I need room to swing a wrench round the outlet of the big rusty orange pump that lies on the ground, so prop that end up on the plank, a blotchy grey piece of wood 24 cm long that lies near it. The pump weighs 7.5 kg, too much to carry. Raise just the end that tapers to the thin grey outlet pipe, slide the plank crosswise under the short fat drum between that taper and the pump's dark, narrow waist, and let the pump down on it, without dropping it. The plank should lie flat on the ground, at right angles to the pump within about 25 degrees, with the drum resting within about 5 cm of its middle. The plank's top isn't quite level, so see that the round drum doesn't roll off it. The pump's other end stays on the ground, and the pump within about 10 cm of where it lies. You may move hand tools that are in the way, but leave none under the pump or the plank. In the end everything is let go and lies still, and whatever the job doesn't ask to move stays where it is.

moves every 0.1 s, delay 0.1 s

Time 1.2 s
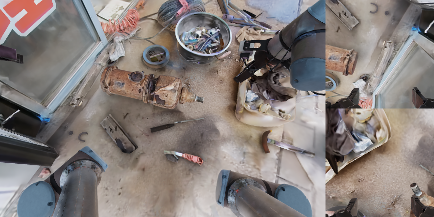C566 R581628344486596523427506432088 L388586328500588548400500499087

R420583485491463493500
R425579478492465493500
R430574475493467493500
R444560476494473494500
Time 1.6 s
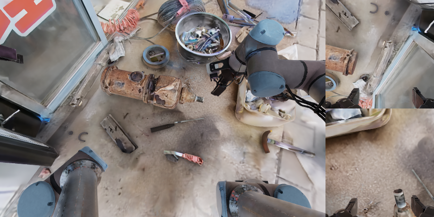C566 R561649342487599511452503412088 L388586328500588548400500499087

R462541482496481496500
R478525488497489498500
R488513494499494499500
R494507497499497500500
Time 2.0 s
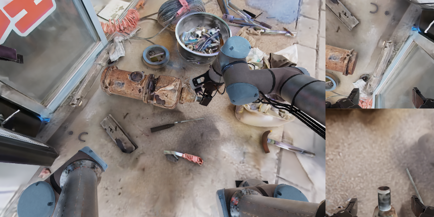C566 R548662337490599503472500404088 L388586328500588548400500499087

R497503498
R499502499
hold
hold
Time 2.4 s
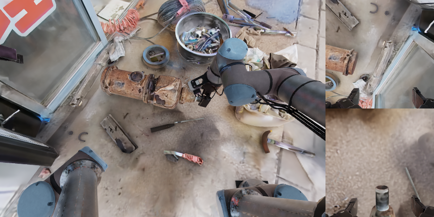C566 R547663336490599503474500403088 L388586328500588548400500499087

L508504500499501499500
L529514498498503496500
L560530494495506493500
L593547485491509490500
L620562471488512487500
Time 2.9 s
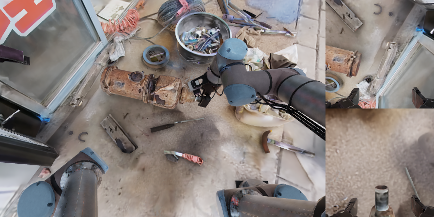C566 R547664336490599502475500403088 L392588328502588547400502500087

L600552473489510490500
L607558459487511490500
L607561446486512491500
L584549454488510494500
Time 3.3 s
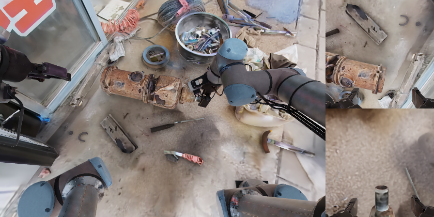C566 R547664336490599502475500403088 L420602321515592537401513509087

L582551445488510495500
L571547444488509496500
L557539451490507497500
L539528464493505498500
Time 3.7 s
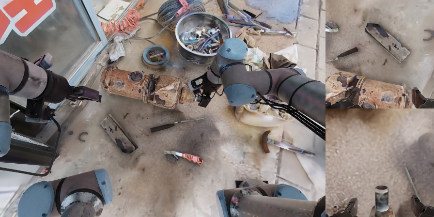C566 R547664336490599502474499403088 L441615308522594525403519516087

L523517477496503499500
L512509487498502500500
L506504493
L503502497
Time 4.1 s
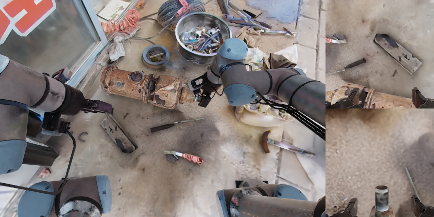C566 R547664336490599502474500403088 L448620302524595520404521518087

L501501498
hold
hold
hold
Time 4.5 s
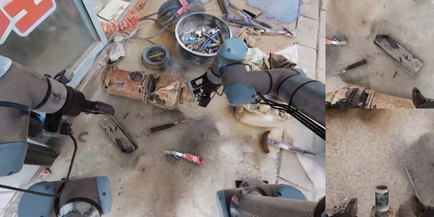C566 R547664336490599502474500403088 L449620301524595520404520519087

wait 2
L499503503498498499500
L496512508493494498500
L492527515485488497500
L486543521476481495500
L481560526467474494500
L477574527460468494500
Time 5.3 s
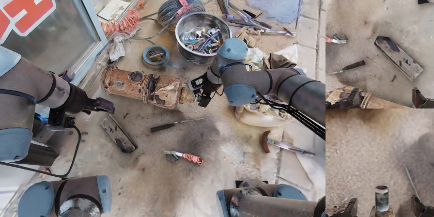C566 R547664336490599502474500403088 L447624303525596514403523511087

L474585524454464495500
L473592519451462496500
L473593512450462497500
L475590504451463498500
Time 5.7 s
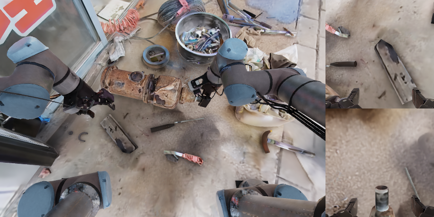C566 R547664336490599502474500403088 L441645310530594485407525472087

L479581498455467499500
L484568494462473500500
L489551494471480500500
L493533495481487500500
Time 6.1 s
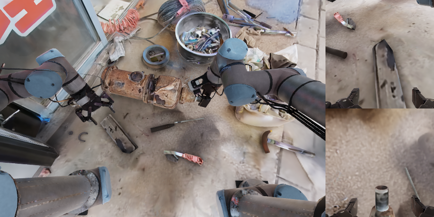C566 R547664336490599502474500403088 L436665310538583460420508441087

L496519497489492500500
L498510499494496500500
L499505500497498500500
L500502500
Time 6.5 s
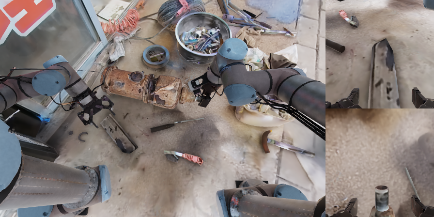C566 R547664336490599502474500403088 L434671309542578453425501434087

hold
hold
hold
hold
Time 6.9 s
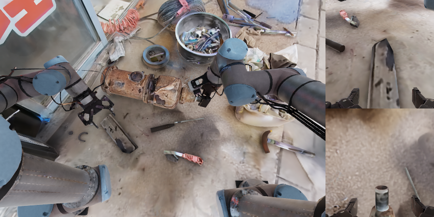C566 R547664336490599502474500403088 L434672309542578453425500433087

hold
R499504501500500500461 L500506501
R498509502500500500461 L499511501
R497513502500500500461 L499517502
R497517502 L499521501
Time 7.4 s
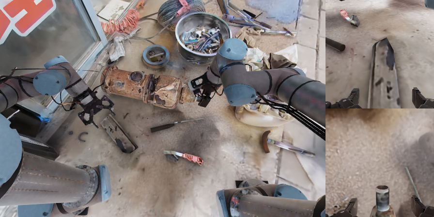C566 R547664337490599503475500403082 L434673309542578453425500433087

R497515501500500500473 L500518501
R497516501500500500488 L500519500
R497516501 L500520500
R498513500 L500516500
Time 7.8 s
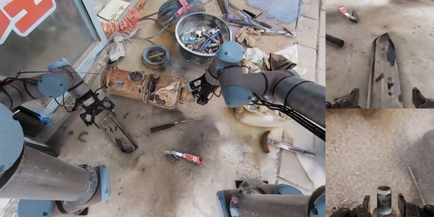C566 R546667337490599503475500403049 L434677310542578453426500433087

R498514500 L500517500
R498515500 L500518499
R498517500 L500520499
R498517499 L500521499
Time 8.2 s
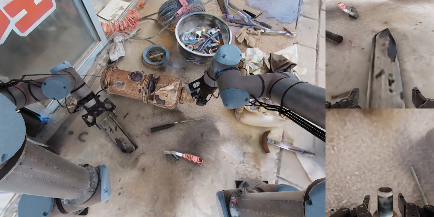C566 R545671338489599503475500403049 L434681310542578453426500433087

R499516499 L500519499
R499514499 L500516499
R499511499 L500512499
R499508499 L500509499
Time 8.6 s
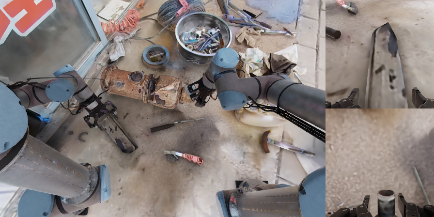C566 R545674338489599503475500403049 L434685310542578453426500433087

R500505499499500499460 L500506499500499500460
R500503499499500499460 L500503499500499500460
R500502499500500499460 L500501499500499500460
hold
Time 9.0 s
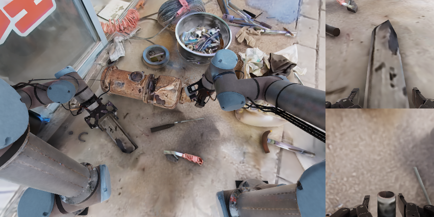C566 R545676338490599503475500403043 L434687310542578453426500433080

R500500500500500500463 L500500499500500500460
R500499500500500500475 L500499499500500500460
R500499500500500500474 L500499499500500500460
R500499500500500501474 L500498499500500500460
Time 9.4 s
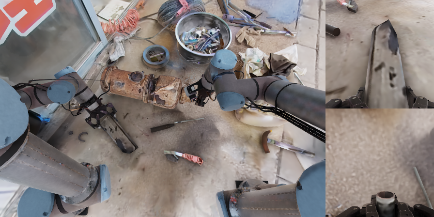C566 R545676338490600503475500403027 L434687310542578453426500433069

hold
hold
L501497500
L501496500
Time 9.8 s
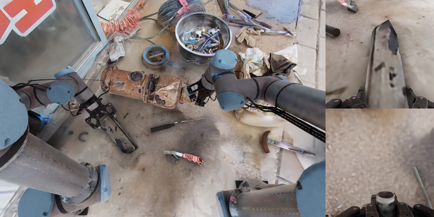C566 R545676338490599502475500403027 L434687310542578453426500433069

L502492499
L502489498
L503488498
L503488498
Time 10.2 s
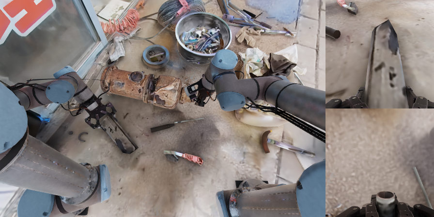C566 R545676337489599502475500403027 L434686309543577453426500433069

L503488498
L503489498
L503489499
L503490499
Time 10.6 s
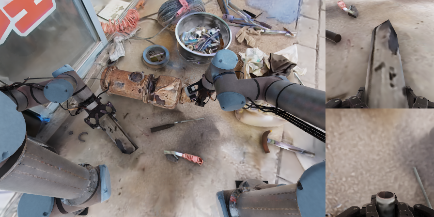C566 R545676337489599502475500403027 L435683308543577453426500433069

L503491499
L502492499
L502493499
L502494500
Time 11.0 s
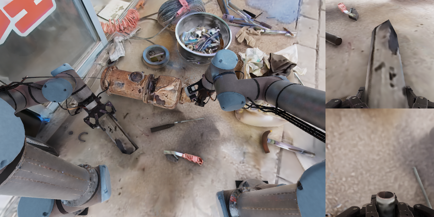C566 R545676337489599502475500403027 L436681308543577453426500433069

L502494500
L502495500
L501495500
L501495500
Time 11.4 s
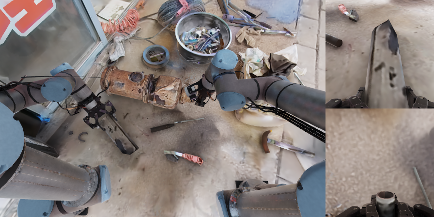C566 R545676337489599502475499403027 L436679308543577453426500433069

L501495500
L501496500
L501496500
L501496500
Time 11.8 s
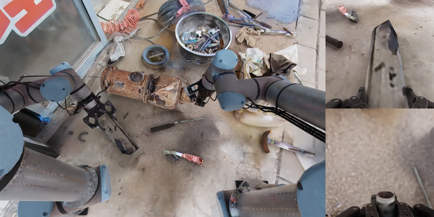C566 R545676337489599502475499403027 L436678307543577453426500433069

L502496500
L502496500
L502495500
L501496500
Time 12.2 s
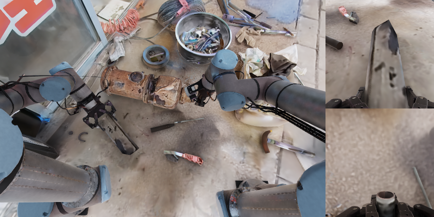C566 R545676337489599502475499403027 L436677307543577453426500433069

L501496500
L501498501
L500498501
hold
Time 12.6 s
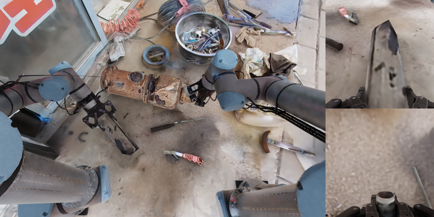C566 R545676337489599502475499403027 L437676307543578453426500433069

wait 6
L501500500
L504499500501498502490
L507496500502496504490
L512493500503492506490
L517490499504489508490
L521486499505485510490
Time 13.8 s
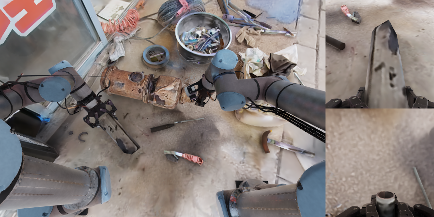C566 R545676337489599502475499403027 L438676307542579455427499431069

L526483498506481511490
L530480497507478511490
L533478495508475511490
L536476493509473510490
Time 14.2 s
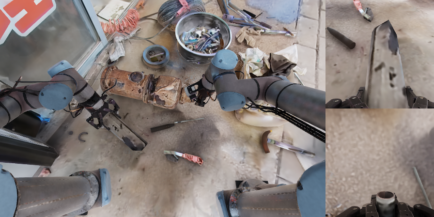C566 R545676337489599502475499403027 L444671307540585466439497421069

L539474491509471508490
L541472489510470506490
L542471486510469503490
L543470484510469501490
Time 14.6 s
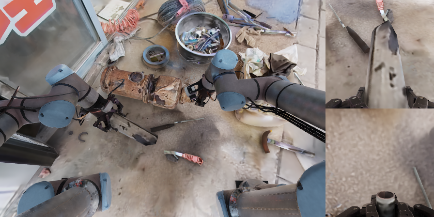C566 R545676337489599502475499403027 L453665305539590482459499409069

L542469481509469498490
L542469479509470495490
L540470477508471493490
L538471475507473491490
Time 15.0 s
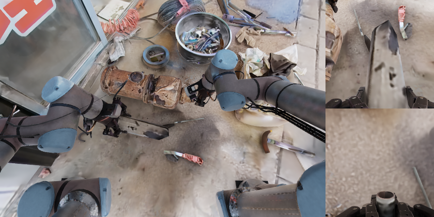C566 R545676337489599502475499403027 L463658301542591500484507402069

L536473474506475490490
L533475474505477489490
L530478475504480488490
L526481477503482489490
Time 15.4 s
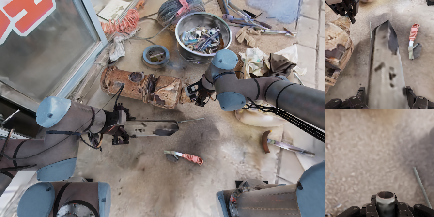C566 R545676337489599502475499403027 L471652296547587513504513401069

L521484480503486489490
L517487483502489491490
L512491487501492493490
L508494492501495496490
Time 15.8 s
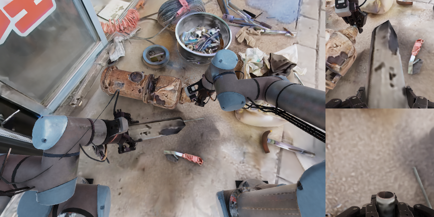C566 R545676337489599502475499403027 L477647290552582523520514403069

L504497495500497498490
L502499498
hold
hold
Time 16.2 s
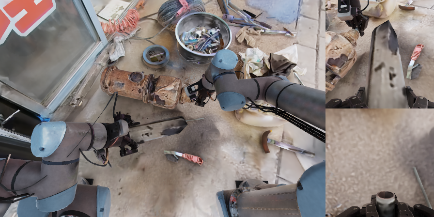C566 R545676337489599502475499403027 L479645288554581525523514404069

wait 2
L500501499
L500502499499498500490
L500505498497496501490
L500507497494493502490
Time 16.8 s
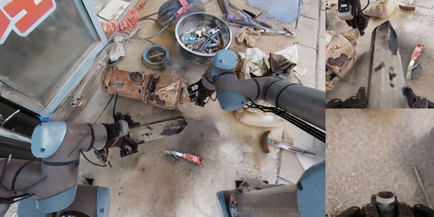C566 R545676337489599502475499403027 L479646288554581525524514404069

L501511495492491503490
L501513494490488504490
L501515494489485505490
L502516493488482505490
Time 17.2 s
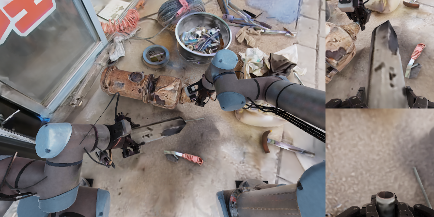C566 R545676337489599502475499403027 L479648287550583524531509405069

L502518493488480506490
L503518493488477506490
L503519493489476506490
L504519494490474506490
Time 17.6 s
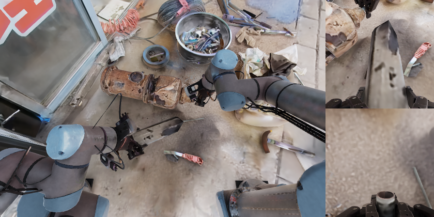C566 R545676337489599502475499403027 L479653285542588522546501411069

L505519494492473506490
L506518494494472506490
L507517495495472505490
L508516495497472504490
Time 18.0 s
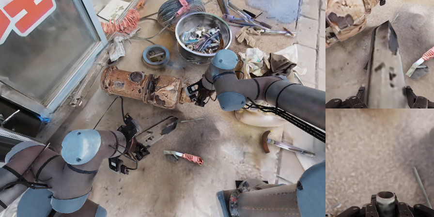C566 R545676337489599502475499403027 L480658283532592524564497423069

L509514495499473503490
L510513496500474502490
L510511496501476501490
L510509496502478500490
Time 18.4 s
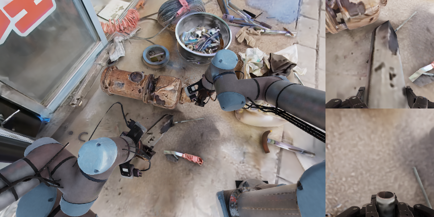C566 R545676337489599502475499403027 L482661282524593527578498438069

L509507496502481500490
L508506497503483499490
L507504497503487499490
L506503498502490499490
